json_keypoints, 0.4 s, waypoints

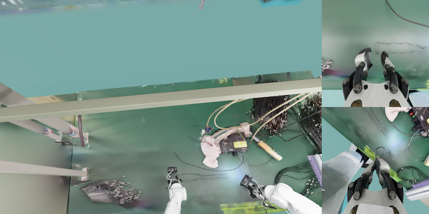R 287 -113 371, 11 24 -96, 63 -77 -12, 2. L 436 321 129, 42 -4 -90, -8 -100 0, 26. Camera 427 423 1628, 37 -6 -93, -17 -99 0
{"right": {"points": [273.3, -142.1, 486.6, 280.3, -104.7, 372.3, 293.9, -121.3, 369.7]}, "left": {"points": [384.6, 325.2, 237.1, 433.7, 298.2, 128.6, 437.4, 343.8, 128.5]}}

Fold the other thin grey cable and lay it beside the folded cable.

{"right": {"points": [270.3, -93.4, 445.9, 276.5, -54.8, 332.0, 288.5, -70.6, 329.1]}, "left": {"points": [384.6, 325.1, 237.1, 433.6, 298.0, 128.5, 437.4, 343.8, 128.5]}}
